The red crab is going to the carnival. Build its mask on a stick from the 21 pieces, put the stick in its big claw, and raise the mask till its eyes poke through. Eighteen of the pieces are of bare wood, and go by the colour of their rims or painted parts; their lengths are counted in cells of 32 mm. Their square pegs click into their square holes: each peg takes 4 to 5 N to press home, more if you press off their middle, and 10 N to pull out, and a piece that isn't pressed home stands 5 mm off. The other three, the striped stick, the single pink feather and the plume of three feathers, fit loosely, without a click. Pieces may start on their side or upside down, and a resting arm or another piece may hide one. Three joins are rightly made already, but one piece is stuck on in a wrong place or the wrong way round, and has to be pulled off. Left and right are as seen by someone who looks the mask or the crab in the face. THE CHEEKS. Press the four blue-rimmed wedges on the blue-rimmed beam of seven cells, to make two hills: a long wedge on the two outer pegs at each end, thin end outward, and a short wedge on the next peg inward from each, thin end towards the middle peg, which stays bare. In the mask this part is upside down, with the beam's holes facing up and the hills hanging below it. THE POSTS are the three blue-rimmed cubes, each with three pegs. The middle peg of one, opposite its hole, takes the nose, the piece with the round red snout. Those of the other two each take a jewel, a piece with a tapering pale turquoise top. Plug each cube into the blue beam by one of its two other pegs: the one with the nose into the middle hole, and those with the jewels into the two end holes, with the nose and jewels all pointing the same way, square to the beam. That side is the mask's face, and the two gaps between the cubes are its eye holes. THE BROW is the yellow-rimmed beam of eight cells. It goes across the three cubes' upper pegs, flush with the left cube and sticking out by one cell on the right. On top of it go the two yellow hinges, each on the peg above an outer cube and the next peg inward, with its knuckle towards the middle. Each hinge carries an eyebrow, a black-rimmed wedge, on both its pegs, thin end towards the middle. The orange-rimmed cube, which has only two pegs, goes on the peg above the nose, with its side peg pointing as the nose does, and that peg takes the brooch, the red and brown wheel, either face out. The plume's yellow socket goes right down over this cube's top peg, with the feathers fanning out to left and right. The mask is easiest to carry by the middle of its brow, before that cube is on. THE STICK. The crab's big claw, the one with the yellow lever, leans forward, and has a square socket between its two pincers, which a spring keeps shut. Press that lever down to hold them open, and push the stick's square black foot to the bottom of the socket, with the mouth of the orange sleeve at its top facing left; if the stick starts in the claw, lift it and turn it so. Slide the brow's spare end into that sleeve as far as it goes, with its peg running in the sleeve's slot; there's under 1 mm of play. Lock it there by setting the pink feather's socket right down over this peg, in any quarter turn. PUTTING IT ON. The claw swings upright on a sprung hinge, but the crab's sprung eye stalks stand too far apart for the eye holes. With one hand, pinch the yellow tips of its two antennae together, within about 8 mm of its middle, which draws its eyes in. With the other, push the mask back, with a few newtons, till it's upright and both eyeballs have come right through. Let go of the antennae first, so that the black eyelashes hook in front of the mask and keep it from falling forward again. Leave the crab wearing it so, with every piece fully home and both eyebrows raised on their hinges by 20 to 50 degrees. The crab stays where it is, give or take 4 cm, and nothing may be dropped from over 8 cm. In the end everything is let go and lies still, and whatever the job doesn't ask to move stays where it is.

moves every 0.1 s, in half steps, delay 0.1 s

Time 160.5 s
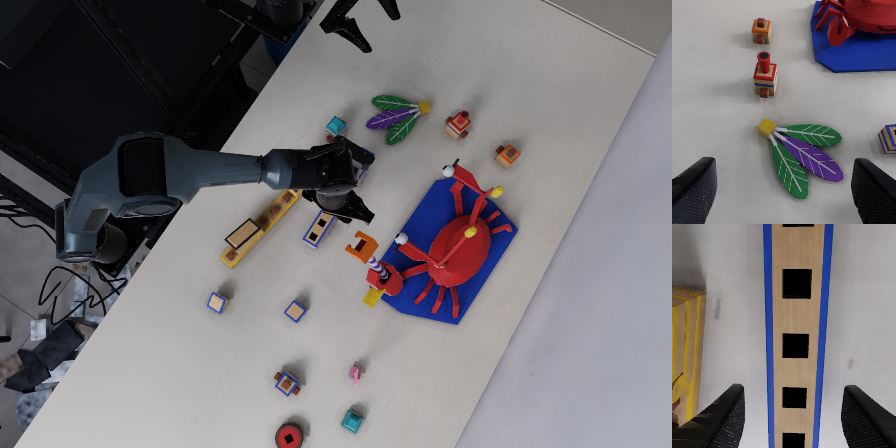C578 R501723307498600501584502446051 L523688377561563452437501422078

R502488499
R502488499
R502488499
R502488499
R502488499
R502490499
R500494500
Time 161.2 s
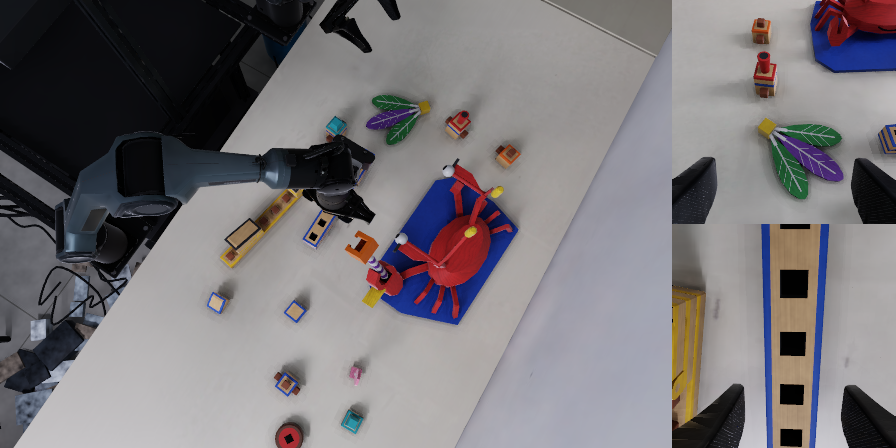C578 R501722307499600501584501446051 L523688377561563452437501422078

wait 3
R502510499500500497500
R504520499
R504532499
R503536500
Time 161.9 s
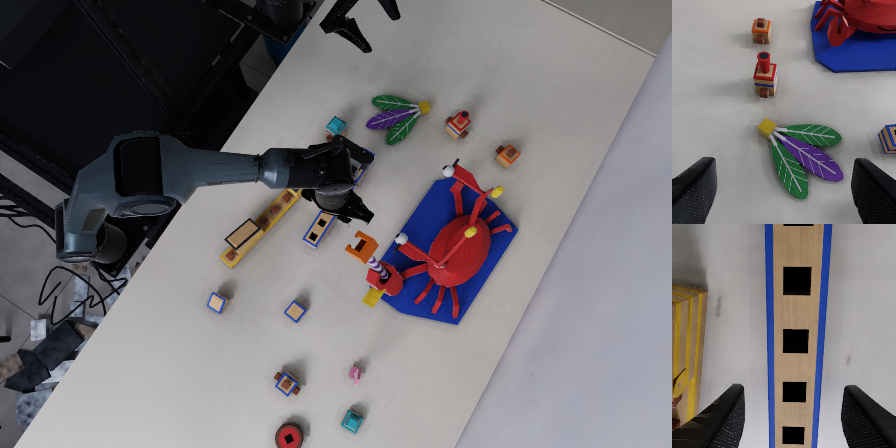C578 R501722307500600501584501446051 L523688377561563452437501422078

R503540500499498498500
R500538500
R500536500
R500536500
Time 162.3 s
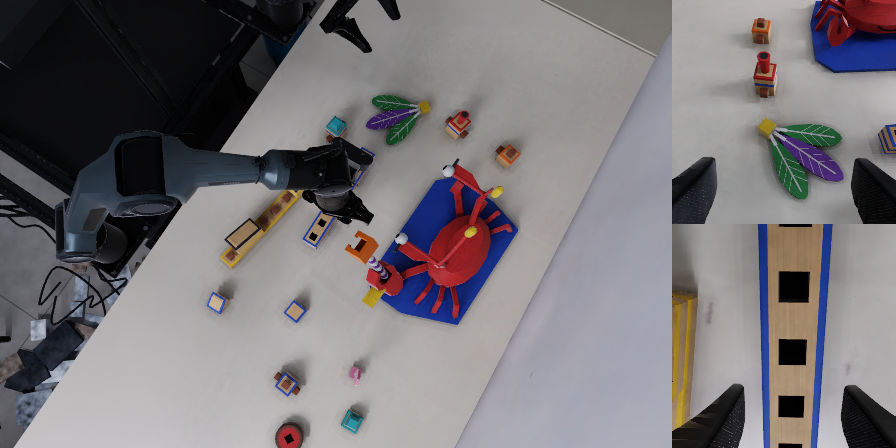C578 R501725307502600501585499447051 L523688377561563452437501422078

R500536500
R499536498
R497532500
R499530498
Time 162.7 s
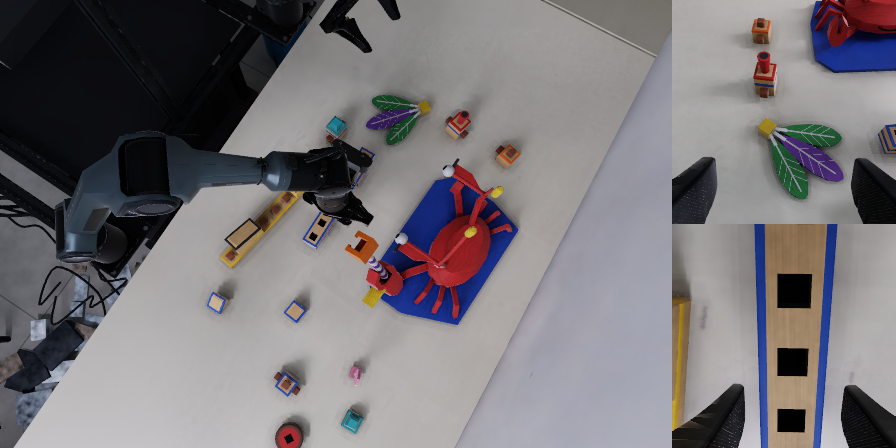C578 R501728307502600501585499447051 L523688377561563452437501422078

R499526498
R499522498
R497520500500500503460
R497520500500500503460
